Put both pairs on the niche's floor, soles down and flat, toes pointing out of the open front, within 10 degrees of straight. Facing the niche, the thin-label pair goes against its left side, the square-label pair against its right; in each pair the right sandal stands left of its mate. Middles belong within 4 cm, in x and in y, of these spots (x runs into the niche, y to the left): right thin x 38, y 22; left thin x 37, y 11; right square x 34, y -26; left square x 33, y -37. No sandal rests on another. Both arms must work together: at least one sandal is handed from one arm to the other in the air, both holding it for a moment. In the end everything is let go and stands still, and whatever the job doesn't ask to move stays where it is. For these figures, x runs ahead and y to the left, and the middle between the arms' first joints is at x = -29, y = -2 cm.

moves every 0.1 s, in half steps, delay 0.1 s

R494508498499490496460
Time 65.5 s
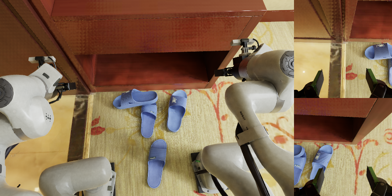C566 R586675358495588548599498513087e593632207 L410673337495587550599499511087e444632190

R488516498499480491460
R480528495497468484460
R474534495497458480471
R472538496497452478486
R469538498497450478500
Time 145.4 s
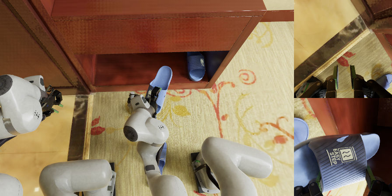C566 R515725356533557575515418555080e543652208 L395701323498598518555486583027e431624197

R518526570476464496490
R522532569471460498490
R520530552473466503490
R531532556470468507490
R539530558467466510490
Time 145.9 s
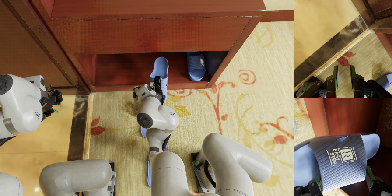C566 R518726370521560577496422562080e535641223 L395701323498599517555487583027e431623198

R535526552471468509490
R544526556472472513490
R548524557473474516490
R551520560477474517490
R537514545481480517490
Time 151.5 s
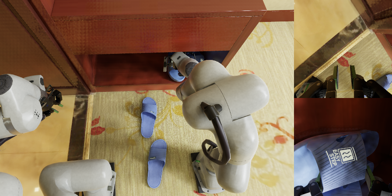C566 R549738414499576564500436576079e552617298 L395701324498598517555487583027e431623198

hold
hold
hold
R502500501500500500514
R502500501500500500508
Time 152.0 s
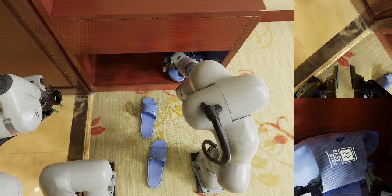C566 R549738414499576565500435576079e552617298 L395701324498598517555487583027e431623198

R502500501500500500508
R502502501500500500505
hold
hold
hold
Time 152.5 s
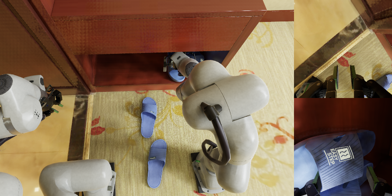C566 R549738414499576565500435576087e552617298 L395701324498598517555487583027e431623198

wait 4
R499490497503500499500
R499478497
R499470491506500500500
R498466487508502501500
R497470473
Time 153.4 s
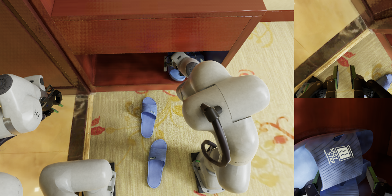C566 R549735415499575566499434575087e551617296 L395701324498598517555487583027e431623198

R497474467
R484480448498492493500
R475486432496484486500
R461502418491476478500
R450518413487472472500
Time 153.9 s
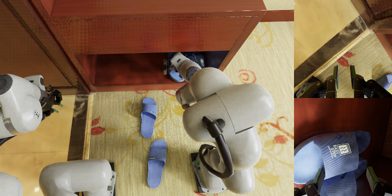C566 R547731408498574568492433573087e551614288 L395701324498598517555487583027e431623198

R462522432487480476500
R463526436488480475500
R464528439487478472500
R475524451490482475500
R470524445490480473500
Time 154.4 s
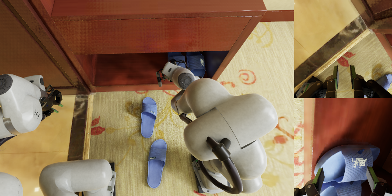C566 R538735395498579561470441575087e550613279 L395701324498598517555487583027e431623198

R468526440490476469500
R477522450493480472500
R476520443495478471500
R477520439499474468500
R486516449500478470500
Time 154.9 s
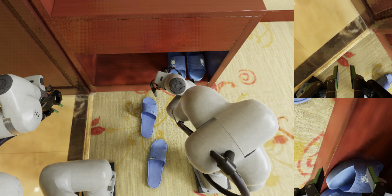C566 R529740384499584555452452573087e549612273 L395701324498598517555487583027e431623198

R486514442502476469500
R486512438506472466500
R493506449506476470500
R493506442509474469500
R492506438509472467500
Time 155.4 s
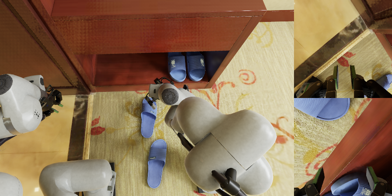C566 R523745371500585552433461563087e547613265 L395701324498598517555487583027e431623198

R495504447509476469500
R493506442509474469500
R491506440509472469500
R495504447510476472500
R495506441510474472500
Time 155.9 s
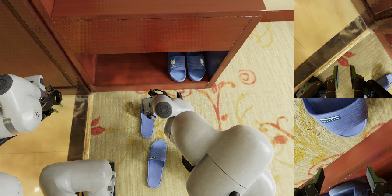C566 R518748357502585552418471549087e547615255 L395701324498598517555487583027e431623198

R494506439509472469500
R495504447507474473500e510514434
R495504441507472473500
R497504437507472473500
R500502445508474477500
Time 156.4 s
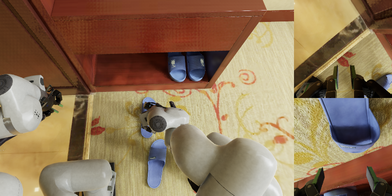C566 R513752344503585552407484533087e549616246 L395701324498598517555487583027e431623198

R504500446507476479500
R507496456508478482500e532502458
R510494465508480482500e532500464
R510492472507486486500
R509494475505490491500
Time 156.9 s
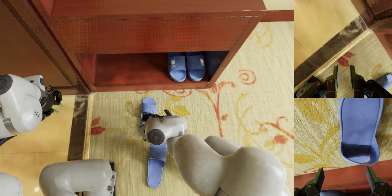C566 R511754332504585552401494516087e554615241 L395701324498598517555487583027e431623198

R510494478505494493500
R511496481505494493500
R512496483505496493500
R512496483505496493500
R512494485504496495500
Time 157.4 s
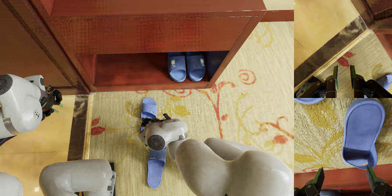C566 R511754328503585553400498510087e557615239 L395701324498598517555487583027e431623198

R511494487504496495500
R511494493504498495500
R511494498
R509494503
R509494503
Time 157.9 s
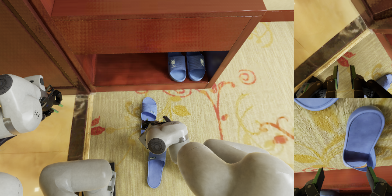C566 R511755325503585553400499507087e559615238 L395701324498598517555487583027e431623198

R509494505
R509494505
R507494505
R504494501
R502496501
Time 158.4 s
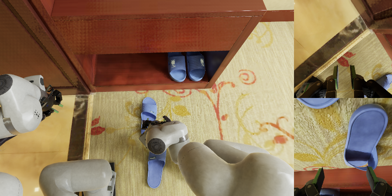C566 R512754325504584554400500507087e559615237 L395701324498598517555487583027e431623198

hold
hold
hold
hold
hold
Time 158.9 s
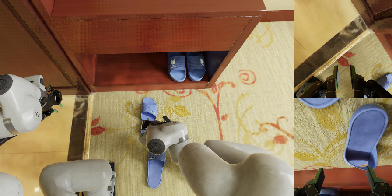C566 R513754325504584554400501507087e560615237 L395701324498598517555487583027e431623198

hold
hold
hold
R499506508502500501460
R500514513500500500460
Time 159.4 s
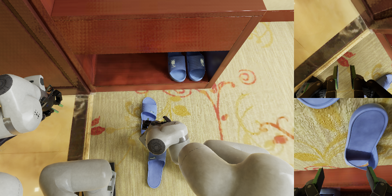C566 R513754325505584554400500508086e559615237 L395701324498598517555487583027e431623198

R500526523500500500460
R498536531501498503471
R495542539501498503486
R492542542
R491538539
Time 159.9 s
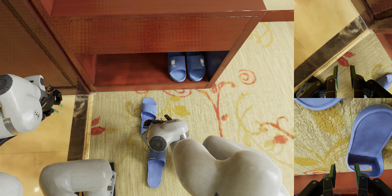C566 R514760328504585552400500508041e551617239 L395701324498598517555487583027e431623198

R487524531506498500500
R484520526506498500500
R482518521506498502500
R480518521
R482518521
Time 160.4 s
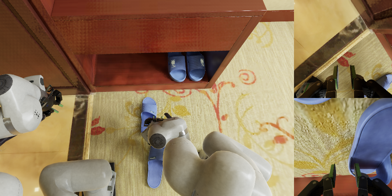C566 R515765331505585553400501509041e541623240 L395701324498598517555487583027e431623198

R482514521
R483514519
R481516519
R480516516
R480512514
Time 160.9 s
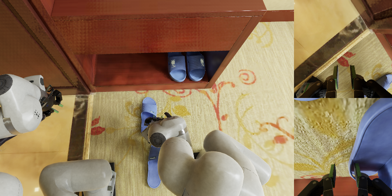C566 R516767333506584553400501509041e537626240 L395701324498598517555487583027e431623198

R481508512
R480504510
R478502509
R478502507
R482502509
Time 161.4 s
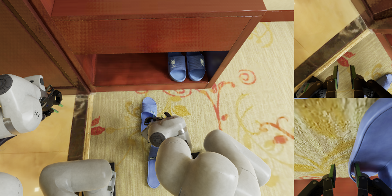C566 R515768334505584554400501508041e535628240 L395701324498598517555487583027e431623198

R489502507
R494502504
hold
hold
hold
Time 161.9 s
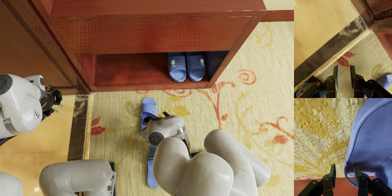C566 R513768335504584555400500508041e533629240 L395701324498598517555487583027e431623198

hold
hold
R501498498500500500460 L500500500500500500540
R501498498500500500460 L500500500500500500540
R501498498500500500460 L500500500500500500540
R501498498500500500475 L500500500500500500540
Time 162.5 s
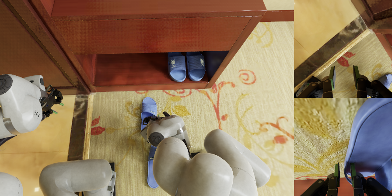C566 R513768335504584555400500508017e533630240 L395701324498598517555487583046e431623198

R501498498500500500490 L500500500500500500535
R503498499500500500492 L500500500500500500523
R503498499500500500492 L500500500500500500511
R503498499500500500492
hold
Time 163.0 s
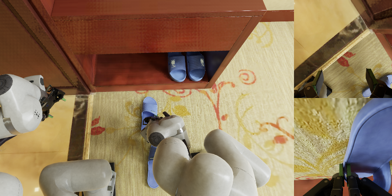C566 R513768335504584555400500508008e533630240 L395701324498598517555487583087e431623198

hold
hold
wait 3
R502480501 L530506500493500502500
R500462500 L558510497486500504500
R499462497 L561510496484500503500
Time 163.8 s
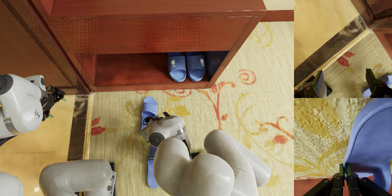C566 R513767336504583555400499508008e535629239 L396701324498599517555487582087e431623198

R498462480496506499492 L574512494479498505500
R500466468496510499492 L582514495477498505500
R499466460496514499492 L594516493475496506500
R498478463494512500492 L573512496480498503500
R501482449496516501492 L576510495479496505500
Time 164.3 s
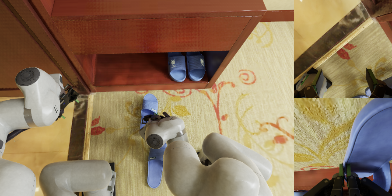C566 R513759335506581558401499512008e545623236 L410704323494600506556498583087e432621201

R502484441498522499492 L579510494479496505500
R500482432500528500492e577458510 L590508491476496507500
R498486440500522500492e562466515 L573502496479496505500
R495482437499522502492 L575500497479496505500
R495478437498524499492 L579498498478496507500
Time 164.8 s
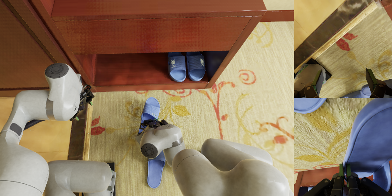C566 R513755325513580559403498524007e558617234 L424708321491600496556508582087e430617207

R495472430498526499493 L590500498476496507500
R493478440496520499493 L575496499480496508500
R493474436496520499493 L578496500480496508500
R499470432496522499493 L582498497480496508500
R499462423494524498493 L592498496480496510500
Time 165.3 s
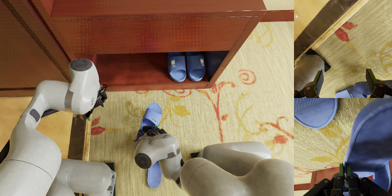C566 R513750314520580557407498536007e569614234 L439711320488598486556518581087e430612215

R497468437496518499493 L575496497482496509500
R498468440496516499493 L579496498482496509500
R503466444496516499493e544492507 L582496497482494509500
R507460443496518501493 L593496494481494510500
R504464457498514499493 L575494497483496511500
